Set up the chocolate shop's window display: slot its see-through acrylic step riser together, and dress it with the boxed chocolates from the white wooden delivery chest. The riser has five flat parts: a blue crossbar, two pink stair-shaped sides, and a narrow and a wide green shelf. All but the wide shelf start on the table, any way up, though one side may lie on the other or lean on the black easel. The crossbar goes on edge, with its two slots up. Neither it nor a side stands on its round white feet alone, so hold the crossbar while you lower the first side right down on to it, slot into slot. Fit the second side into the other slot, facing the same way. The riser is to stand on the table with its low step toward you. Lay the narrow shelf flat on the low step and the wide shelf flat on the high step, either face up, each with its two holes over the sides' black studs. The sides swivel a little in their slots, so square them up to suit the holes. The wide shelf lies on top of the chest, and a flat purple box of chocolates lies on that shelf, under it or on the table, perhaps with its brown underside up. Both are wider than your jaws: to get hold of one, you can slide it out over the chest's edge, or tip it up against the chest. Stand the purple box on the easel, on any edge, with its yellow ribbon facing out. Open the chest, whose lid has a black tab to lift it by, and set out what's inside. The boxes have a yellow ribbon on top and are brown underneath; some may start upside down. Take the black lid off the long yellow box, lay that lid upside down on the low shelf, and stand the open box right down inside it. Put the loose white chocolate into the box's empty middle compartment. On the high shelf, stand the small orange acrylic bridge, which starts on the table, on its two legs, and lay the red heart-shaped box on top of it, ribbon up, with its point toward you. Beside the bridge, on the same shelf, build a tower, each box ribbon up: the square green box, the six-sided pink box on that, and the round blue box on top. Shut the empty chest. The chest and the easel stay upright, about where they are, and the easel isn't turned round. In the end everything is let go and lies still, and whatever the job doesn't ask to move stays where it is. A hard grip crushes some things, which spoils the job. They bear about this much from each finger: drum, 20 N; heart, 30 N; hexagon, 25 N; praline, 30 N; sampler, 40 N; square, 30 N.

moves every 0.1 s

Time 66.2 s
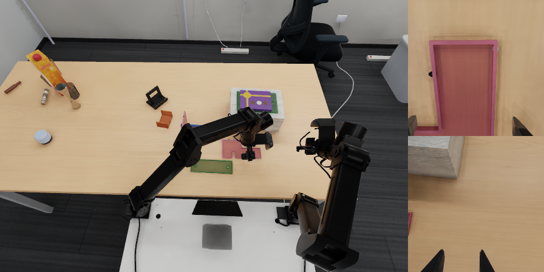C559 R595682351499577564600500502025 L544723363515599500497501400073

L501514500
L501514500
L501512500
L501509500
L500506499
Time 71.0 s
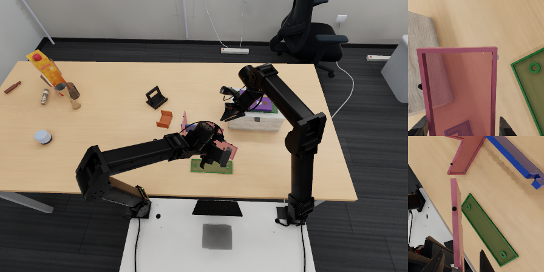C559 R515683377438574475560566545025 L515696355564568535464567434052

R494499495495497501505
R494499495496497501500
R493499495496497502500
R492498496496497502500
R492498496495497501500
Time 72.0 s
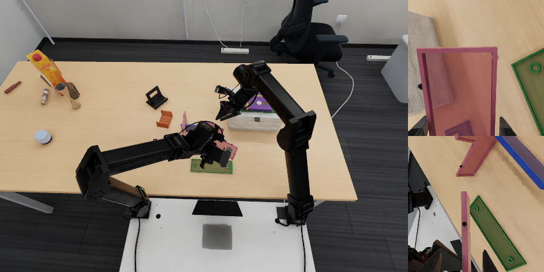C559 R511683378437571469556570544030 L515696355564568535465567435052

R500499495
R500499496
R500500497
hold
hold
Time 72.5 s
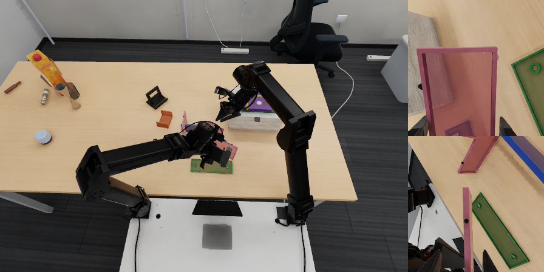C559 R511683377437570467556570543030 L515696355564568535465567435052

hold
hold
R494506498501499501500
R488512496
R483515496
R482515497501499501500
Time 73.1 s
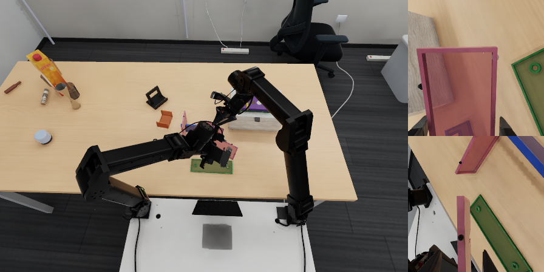C559 R507689375438570466555571544030 L515696355564568535465567435052

R485512498
R489510499
R494507500501500500470
R497504502501500500470
R499502502500500500484
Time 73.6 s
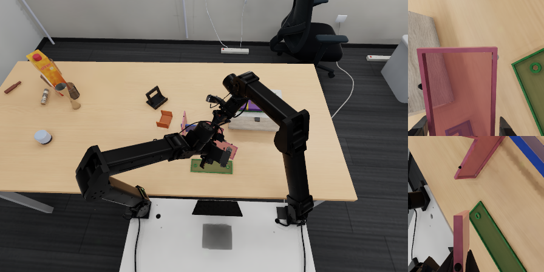C559 R503692374438570466554571545006 L515696355564568535465567435053

R499501501500501500495
R499501501500501500495
R499501501500501500495
hold
hold
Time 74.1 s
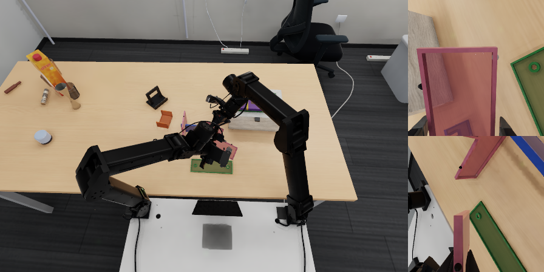C559 R503692374437570465554571545006 L514696355564569535464567434052

L500500500500500499515
L500499500500500499515
L501499500500500499513
L498503498
R500498499 L498504498
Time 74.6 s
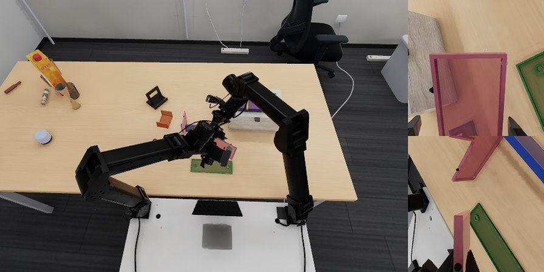C559 R503693374437570466555570545006 L515695355565567536466568436066

R500498499 L498504498
R500498499 L498504499
R501498499 L494499497
L490495494
L481487491498498501500
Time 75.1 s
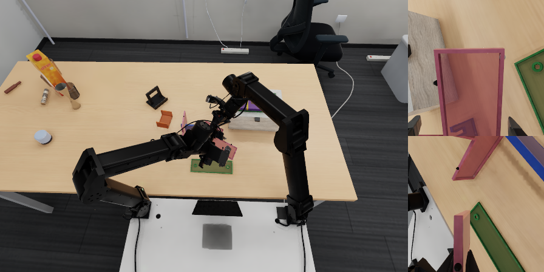C559 R503693374438570466555570545006 L513692354565567536466568435066

L473483490497496500500
L478489492497497500500
R500497504503504497495 L479496497495492498500
R501495507505508494495 L475501501492487497500
R502493512508513490495 L471501505490482495500
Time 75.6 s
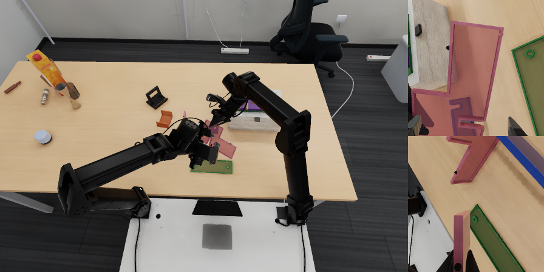C559 R503691375439574472560567544006 L502686353564565540478566428066

R503493514510516488495 L471501507490480494500
R504496516510517486495 L470503507490480494500
R504496517510518486495 L470503507490480494500
R505498518511518486495 L471503507490480494500
R505497519512518487495 L471503506490480494500
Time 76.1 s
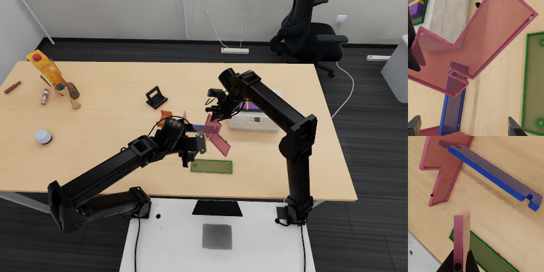C559 R505689380452588495581546535006 L489685356558564550510555417066

R505497520512518487495 L471503506490480494500
R505498521512519487495 L471503507490480494500
R505500521513519487495 L471503507490480494500
R505502521513519486495 L471503506489480494500
R505503522513519486495 L471502505489480494500
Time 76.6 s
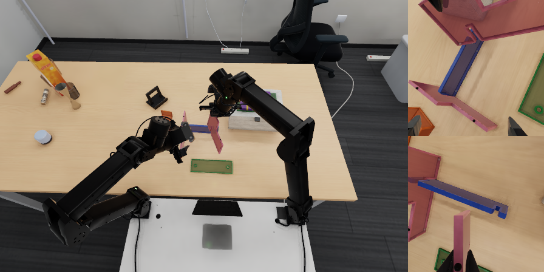C559 R506688386472594519595525519006 L476684360548566558542541419066

R507505522513519486495 L472501505490481493500
R509509520513519486495 L473500506490481492500
R509510520513519486495 L473500506490481492500
R507508520512517487495 L473500505490481493500
R507506519512516488495 L473500505490481493500
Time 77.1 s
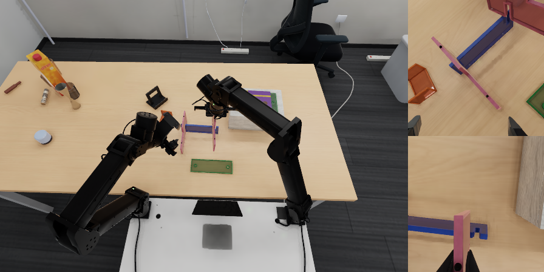C559 R507693392496594535600505498006 L463683364538569562570523432066

R508503514509511491495 L473500505490481493500
R507499510507506495495 L475501505491482493500
R505497508505503497495 L484502502493488495500
R505497508505503497495 L486502501494491496500
R505497508505503497495 L486501502494491496500
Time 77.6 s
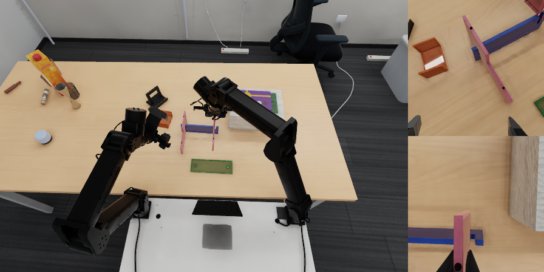C559 R508694393502593538600501493006 L453682366530572563585510448066

R505498508505503497495 L486501502494491496500
R503498506504502498495 L489501501495492497500
R501499504503501499495 L494502500496495498500
R501500502 L494502500496495499500
L493502501496495499500
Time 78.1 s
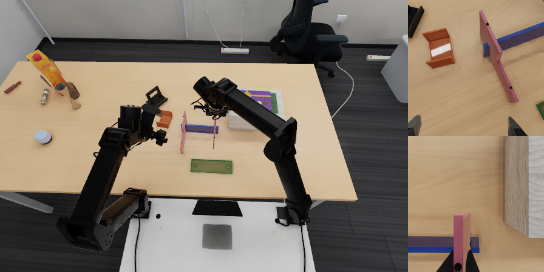C559 R509693395505591541600499491006 L450682367526574562590504457066

L491502501496494498500
L491502501497494498500
L494502500497496498500
L497502500498498499500
L499502499
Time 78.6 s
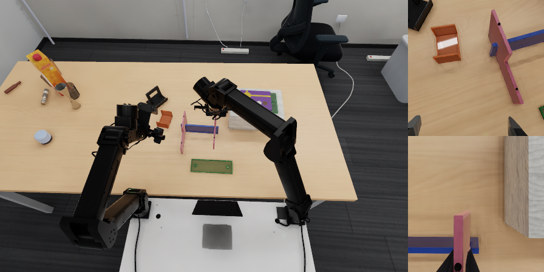C559 R509694395505591541600499491006 L447682368524575562593500463066

L499502499
L499502499
L500502499
L500502499
hold
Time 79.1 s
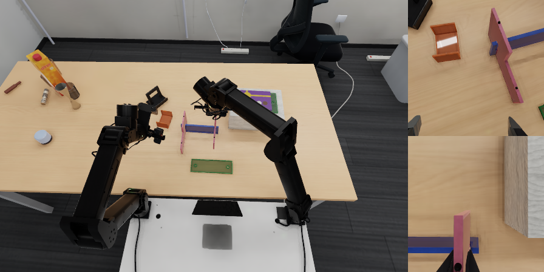C559 R509693395505591541600499491006 L447682367524575561593500463066

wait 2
R499499499
R499499498
R500499497501500500495
R500499497
R500502499
R500506500
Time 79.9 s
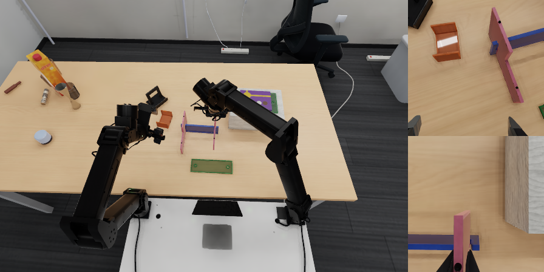C559 R509694394505591542600499492006 L447682367524576561593500463066

R500508500
R500505501
R499504501
R500505501
R500507501
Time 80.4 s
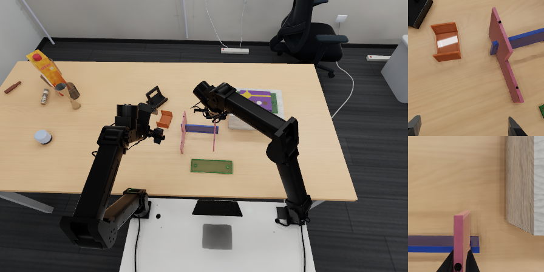C559 R509697394505591542600499492006 L447682367524576561593500463066

R500508501
R500508501
R500508501
R500506502
R500506502
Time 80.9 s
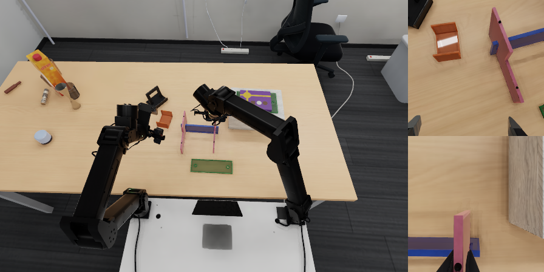C559 R509700393505591542600499492006 L447682367524576561593500463066

R500507501
R501508501
R500507502
R500507502
R500508501
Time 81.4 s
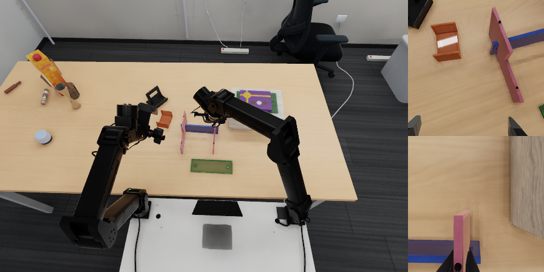C559 R509704394505590542600499491006 L447682367524576561593500463066

R501508501
R500507501
R500507501
R500507502
R500508501
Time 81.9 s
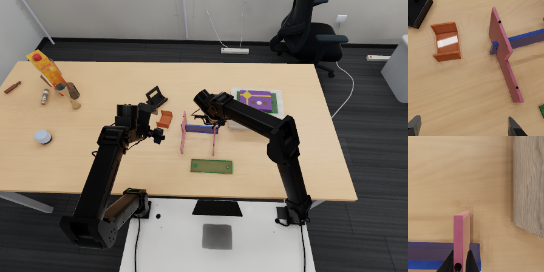C559 R509707393505590542600499491006 L447682367524576561593500463066

R500509501
R501508501
R500505501
R500505502
R500504502
R500504501
R500505501
R500504502
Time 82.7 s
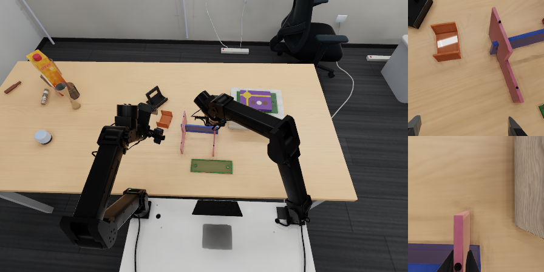C559 R509709393504590543600499491006 L447682367524576561593500463066

R500504501
R500503501
R500503501
R500503501
R500502500
R500502500
R500502500
R500502500501500500519
R500502500501500500519
R501501498499500499514
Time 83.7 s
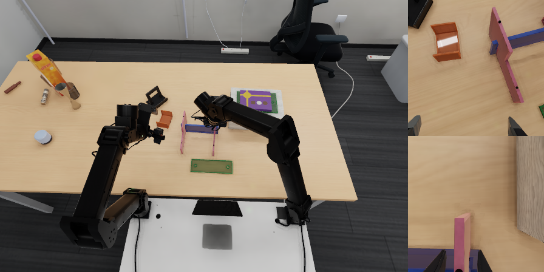C559 R508710394504590544600500491022 L447682367524576561593500463066

R501497498
R501497498
R501499498
hold
hold
hold
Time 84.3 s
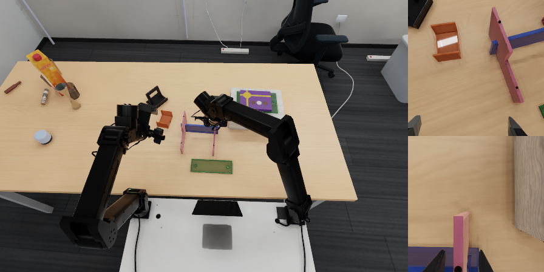C559 R509710394505590543600499491024 L447682367524576561593500463066

R500489495
R500479490
R505461493501500501528
R511449500502500501528
R520455511502501500524
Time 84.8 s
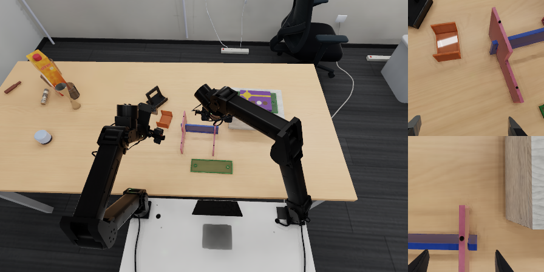C559 R510695393504590544600500491052 L447682367524576561593500463066

R526466518501500499510
R528482521
R526490522501499499500
R523494521
R521492522502498500500
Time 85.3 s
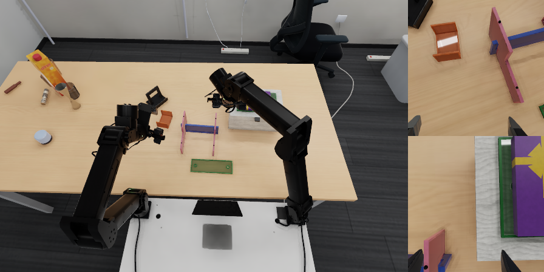C559 R524688402507589545599498489059 L447682367524576561593500463066

R521491524502498501500
R521492524502498501500
R521495525502498501500
R521500525
R520502525502498501500
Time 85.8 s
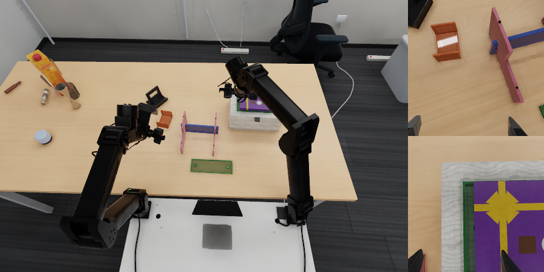C559 R536686413506588547599499489059 L447682367524576561593500463066

R520501525502498501500
R520501525503498501500
R521502525
R520503525
R519504524502498500500
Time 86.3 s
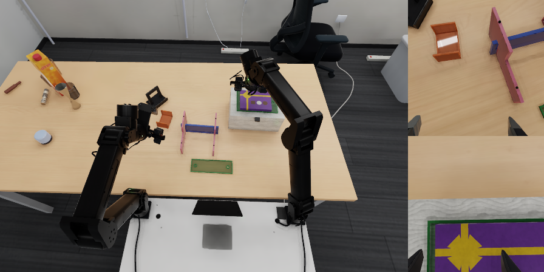C559 R547687424506587549599499489059 L447682367524576561593500463066

R511503516
R508503514
R507503514502498501500
R509504514
R508503513
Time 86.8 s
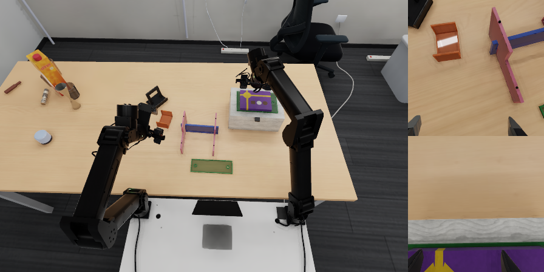C559 R553689429507586550599498489059 L447682367524576561593500463066

R503501509
R501501508
R502501508
R504502508
R504502507
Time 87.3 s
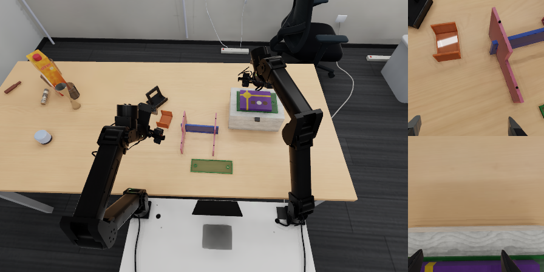C559 R555689432507586551599499489059 L447682367524576561593500463066

R504502507
R502502505501498501500
R501502503
R499500502
R498496503
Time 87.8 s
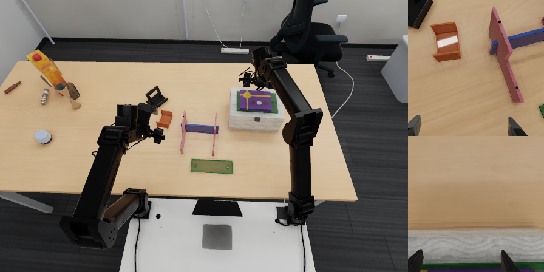C559 R557691433506586550599499490059 L447682367524576561593500463066

R498496503
R499496502
R499497502
R500498501
hold
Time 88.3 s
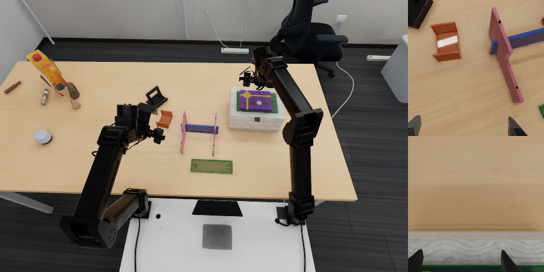C559 R556690434505586551600500491059 L447682367524576561593500463066

hold
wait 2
R500508502499500500500
R501516505498500500500
R501522505
R501526504497500500500
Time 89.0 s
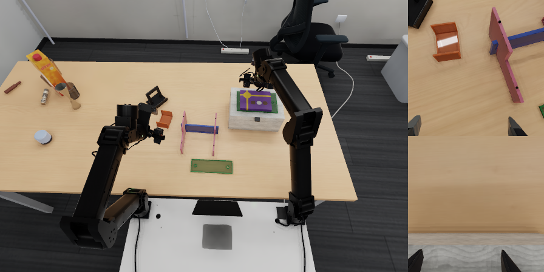C559 R557694435505586551600500491059 L447682367524576561593500463066

R499521496495500500500
R499515490494500500500
R499511483491500500500
R498508478490500500500
R497506476490500501500
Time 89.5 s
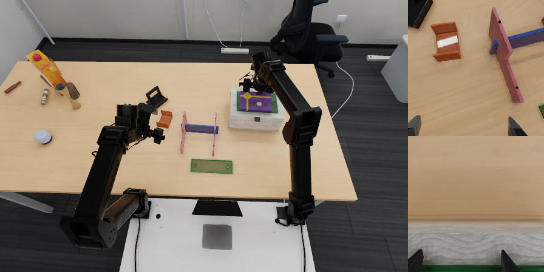C559 R557698431504590544600499491059 L447682367524576561593500463066

R497506477490500501500
R498504485492500500500
R499502492494500500500
R499501495495500500500
R499501494495501500500
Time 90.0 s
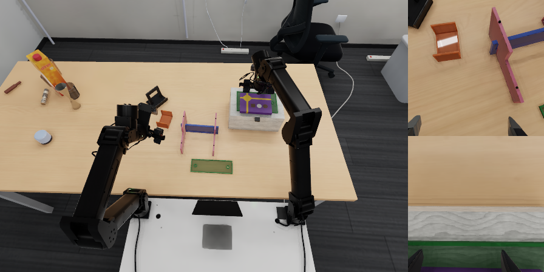C559 R556696427503592538600500492059 L447682367524576561593500463066

R499503486493501500500
R499506480492500500500
R498507476491500500500
R497508472490500500500
R497509472489500500500
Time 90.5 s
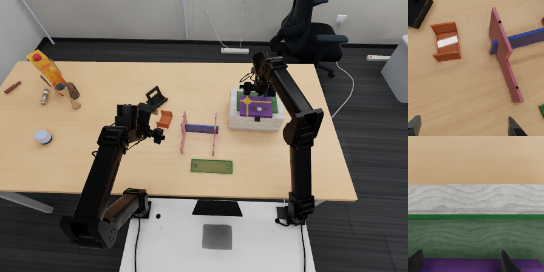C559 R556696420503595531600499491059 L447682367524576561593500463066

R497509473490500500500
R498506483493500500500
R499501492496500500500
R500494506501500500500
R501490517505501499500
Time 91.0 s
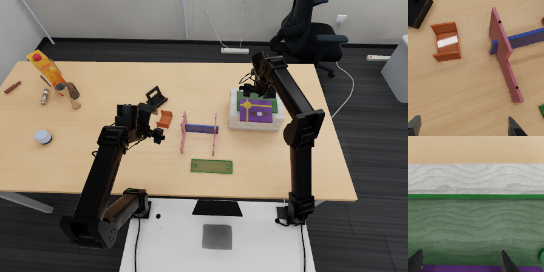C559 R555694418502596529600501491059 L447682367524576561593500463066

R502495517505501499500
R503501510503500498500
R503504508502500498500
R502504509502500498500
R502504509502501498500
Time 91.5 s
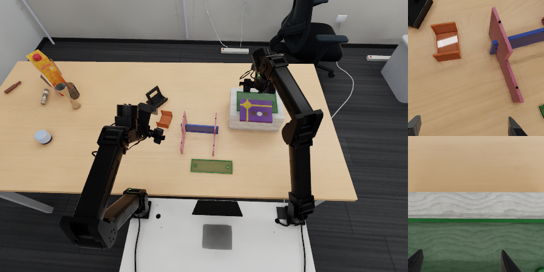C559 R555692423502594535600501491059 L447682367524576561593500463066

R502503509503501499500
R502503507
R502503504
R502502501
R501503500
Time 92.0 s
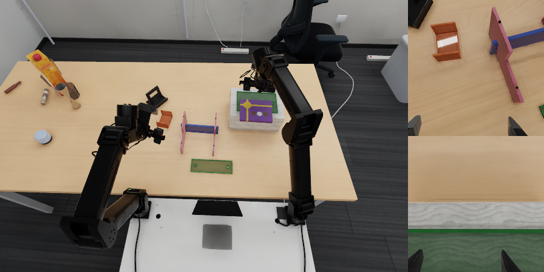C559 R556692425503592538600501491059 L447682367524576561593500463066

R501504500
R501504500
R501504500
R501503500
hold
hold
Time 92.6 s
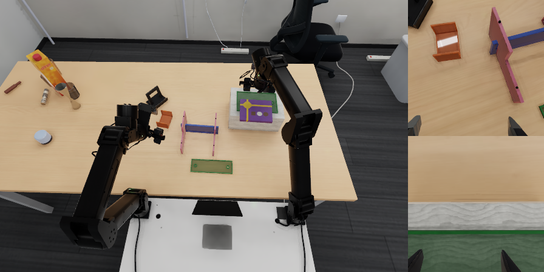C559 R556693425503593538600500490059 L447682367524576561593500463066

hold
hold
L509500502501498496491
L519499503502496491491
L526497505504493486482
L529496507505491484487
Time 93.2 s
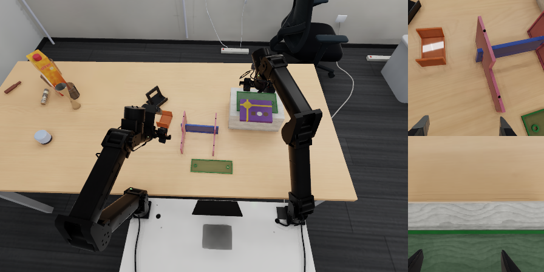C559 R556693425504593537600500491059 L455683367530571563594490467050

L531495508505490482481
L531495509505489482486
L531494509505489482489
L530493509505489482495
L530494509506489481500
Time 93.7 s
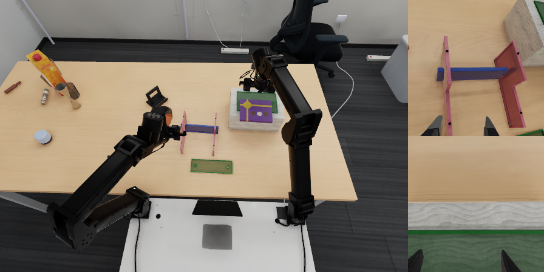C559 R556693425504593537600500491059 L471683369539559571592467477030

L530495509506489481500
L530495509505489481500
L530494510506489481500
L530495509506489481500
L530495509506489481500
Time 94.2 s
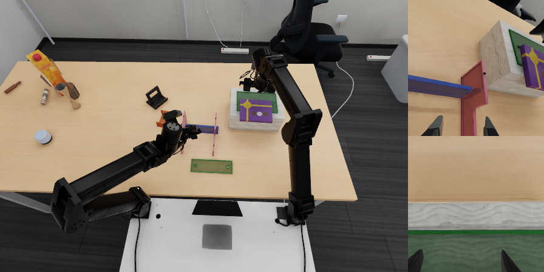C559 R556693425504593537600500491059 L486684371542543580582444487030

L530494509506489481500
L530495509506489481500
L529494508506490481500
L529494508506490480500
L529494508506490480500
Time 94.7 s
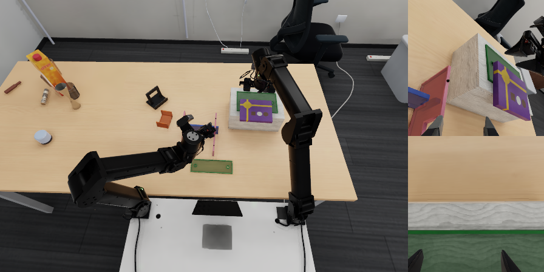C559 R556693425504593537600500491059 L502685374540527587566425493030

L529494508506490480500
L529493508506490480500
L529494507506490480500
L528496506506490480500
L528497506505490480500
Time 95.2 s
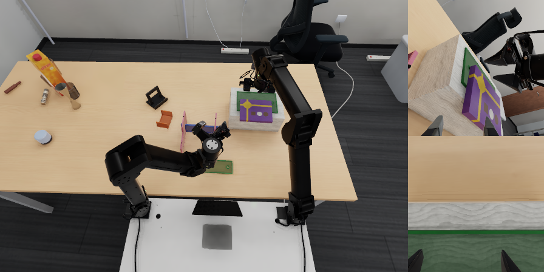C559 R556693425504593537600500491059 L517687376533511594545411495030

L527496506505490480500
L528497506505490480500
L528499506505491480500
L528500505505491481500
L525502505505492482500
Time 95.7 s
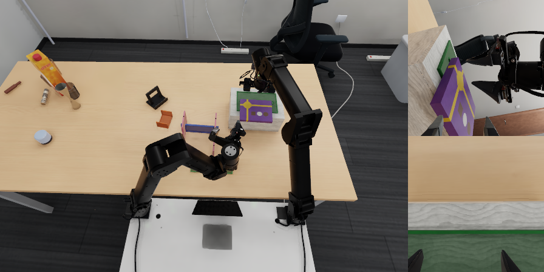C559 R556693425504593537600500491059 L532689379521497598519402493030

L522506504504492484500
L512503502503495490500
L507506501502497493500
L507508502502497494500
L507512501501497495500
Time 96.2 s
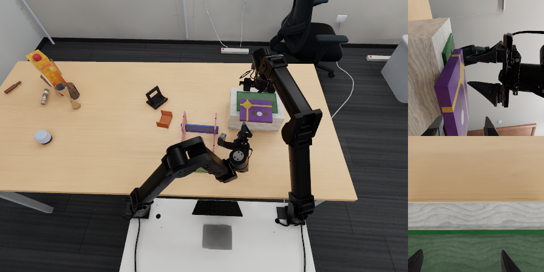C559 R556693425504593537600500491059 L539694380513492599505401491030

L506508500501498496500
L505505500501499496500
L504505501501499497500
L503505501
L503504500501499498500
